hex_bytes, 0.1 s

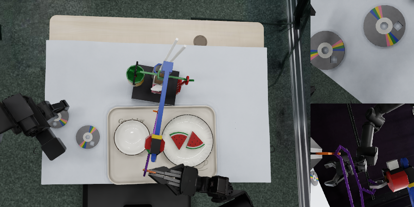R 55 705 -158, -95 -18 27, 22 28 94, 4. L -269 817 3, 0 100 -1, -83 -1 -56, 100. Camera 867, 8 100 6, 100 -8 0

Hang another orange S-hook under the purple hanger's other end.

800800800800800800DE6800800800800800800102
